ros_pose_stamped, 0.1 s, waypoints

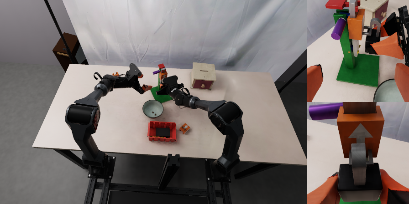R 446 -23 152, 81 34 -48, 39 -92 0, 44. L 412 94 215, 47 -73 -50, -84 -54 1, 90. Camera -193 48 943, 54 0 -84, 2 -100 2
right_pose: {position: {x: 0.4464, y: -0.0227, z: 0.1521}, orientation: {x: -0.844, y: -0.170, z: -0.498, w: 0.102}}
right_gripper: {position: 0.0440}
left_pose: {position: {x: 0.4121, y: 0.0940, z: 0.2151}, orientation: {x: 0.761, y: -0.413, z: 0.438, w: 0.241}}
left_gripper: {position: 0.0903}

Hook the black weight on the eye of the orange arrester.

right_pose: {position: {x: 0.4517, y: -0.0216, z: 0.1468}, orientation: {x: -0.850, y: -0.170, z: -0.488, w: 0.101}}
right_gripper: {position: 0.0000}
left_pose: {position: {x: 0.4126, y: 0.0943, z: 0.2148}, orientation: {x: 0.759, y: -0.415, z: 0.438, w: 0.244}}
left_gripper: {position: 0.0900}
